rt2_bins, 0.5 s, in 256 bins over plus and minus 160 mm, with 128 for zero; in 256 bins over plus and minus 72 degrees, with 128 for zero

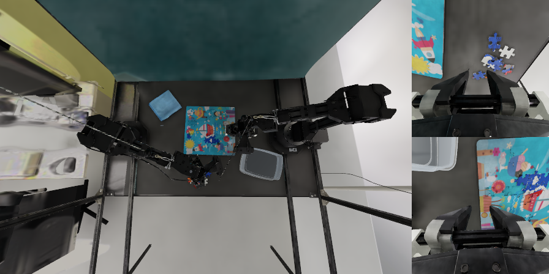R 6 -167 78, 0 0 -100, 4 100 0, 34. L -186 50 59, 0 2 -100, -97 -26 0, 35. Camera -156 -10 807, 20 2 -98, 0 -100 -2

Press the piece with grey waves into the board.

0 129 188 132 127 128 127 111 114 99 99 128 128 128 111
